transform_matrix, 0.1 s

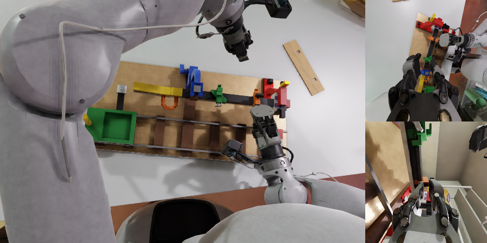R 374 -123 111, 98 20 -6, 7 -2 100, 13. L 467 -37 255, -12 -50 -86, -96 -18 23, 22. Camera 155 195 868, 23 -14 -96, -3 -99 14
right matrix: -0.202 0.070 0.977 0.374 0.979 -0.018 0.204 -0.123 0.032 0.997 -0.065 0.111; gripper: 0.013
left matrix: 0.268 -0.956 -0.117 0.467 -0.845 -0.175 -0.505 -0.037 0.462 0.234 -0.855 0.255; gripper: 0.022

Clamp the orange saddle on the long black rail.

right matrix: -0.203 0.010 0.979 0.372 0.979 -0.007 0.203 -0.124 0.009 1.000 -0.008 0.105; gripper: 0.000
left matrix: 0.267 -0.957 -0.117 0.467 -0.845 -0.175 -0.505 -0.037 0.463 0.234 -0.855 0.255; gripper: 0.021
